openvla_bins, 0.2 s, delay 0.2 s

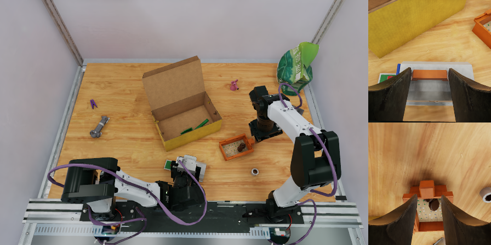R 290 61 984, 26 43 86, 26 83 -49, 37. L 17 160 930, 24 -68 69, 97 22 -12, 53. Camera 956, -1 -50 -87

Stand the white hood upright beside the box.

128 128 128 128 128 128 107 128 128 128 128 129 128 186
